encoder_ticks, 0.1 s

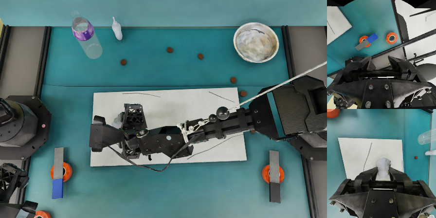R joints 9 42 -17 -35 50 27, 3 127 48, 39 39 -83, 91 -7 40, 34. L joints -64 -22 44 0 68 -39, -200 373 143, 0 1 -100, -90 43 1, 61. Camera -172 3 792, 29 1 -96, 0 -100 -1
2153,2521,1856,1652,2611,2355,34,1318,1801,2547,2046,2817,1606,61

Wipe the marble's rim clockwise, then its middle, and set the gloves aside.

2149,2489,1951,1670,2625,2360,0,1318,1801,2547,2046,2817,1606,61
